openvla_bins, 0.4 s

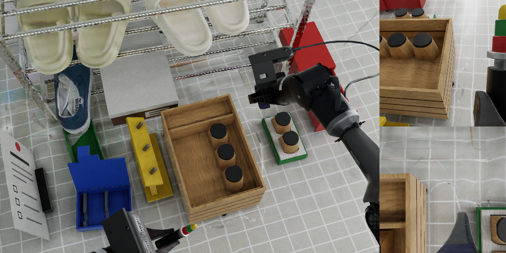R 185 -76 944, -13 -1 99, 96 -24 12, 54. L -38 204 754, 75 -16 65, 41 87 -26, 16. Camera 997, 0 -44 -90

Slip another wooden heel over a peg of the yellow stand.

95 143 120 128 128 127 138 128 128 128 128 128 128 0
